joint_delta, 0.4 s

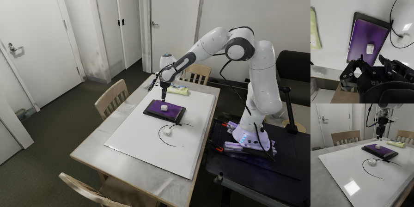R joints 17 23 -23 -117 15 138 -32, 598 -49 142, 2 2 -100, -26 96 1, 64. Camera 221 918 884, 34 -72 -61, -91 -42 -1

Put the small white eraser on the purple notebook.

R523369467413418457551499
